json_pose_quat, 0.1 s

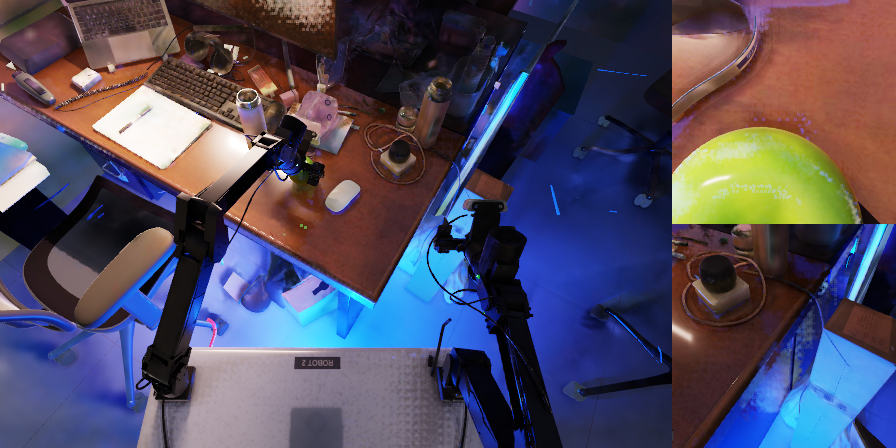R 302 -321 170, 90 -1 -44, -2 -100 0, 86. L 542 55 39, 43 -20 -88, -43 -90 0, 79. Camera -111 -26 872, 50 -2 -87, 0 -100 2
{"right": {"position": [0.302, -0.321, 0.170], "rotation": [0.004, 0.849, -0.007, 0.528], "gripper": 0.086}, "left": {"position": [0.542, 0.055, 0.039], "rotation": [0.052, 0.946, -0.213, 0.239], "gripper": 0.079}}

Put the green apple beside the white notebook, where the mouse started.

{"right": {"rotation": [0.004, 0.849, -0.007, 0.529]}, "left": {"position": [0.535, 0.057, 0.070], "rotation": [0.051, 0.945, -0.214, 0.243], "gripper": 0.064}}
